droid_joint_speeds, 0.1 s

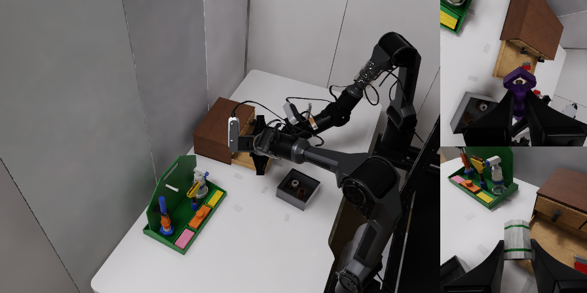R joints 37 103 -35 2 -34 -5, 343 -54 123, 69 51 -50, 61 -79 3, 31. L joints -20 94 -68 -39 39 -24, 365 80 233, 36 -56 -74, 32 -67 67, 13. Camera 95 842 1046, 32 -63 -71, -89 -45 0

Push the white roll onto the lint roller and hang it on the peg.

[0.14, -0.18, 0.38, -0.24, -0.53, 0.12, 0.80, 0.00, 0.00, 0.00, 0.00, 0.00, 0.00, 1.00]
